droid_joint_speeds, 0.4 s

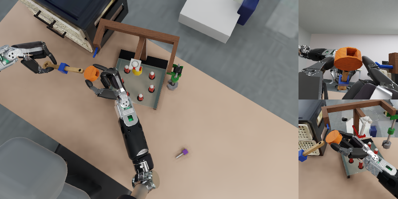R joints -56 -14 31 -75 -48 -12 12, 419 45 238, -2 85 53, 100 -2 7, 48, tips 22 10 163, 10 69 151, -2 34 79, -16 33 80, -26 24 71. L joints -52 66 -37 -94 26 26 -26, 408 206 159, 5 -60 -80, 100 3 4, 13, tips -23 31 158, -10 53 146, 2 34 81, 17 32 80, 27 23 72. Camera 226 -231 1097, 21 8 -97, 39 -92 1

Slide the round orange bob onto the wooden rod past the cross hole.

[-0.03, 0.02, 0.01, 0.01, 0.14, -0.08, -0.13, 1.00, 0.000, 0.000, 0.000, 0.000, 0.000, 0.000, 0.000, 0.000, 0.000, 0.000, 0.000, 0.000, 0.000, 0.000, 0.000, 0.00, 0.00, 0.00, 0.00, 0.00, 0.00, 0.00, 1.00, 0.000, 0.000, 0.000, 0.000, 0.000, 0.000, 0.000, 0.000, 0.000, 0.000, 0.000, 0.000, 0.000, 0.000, 0.000]
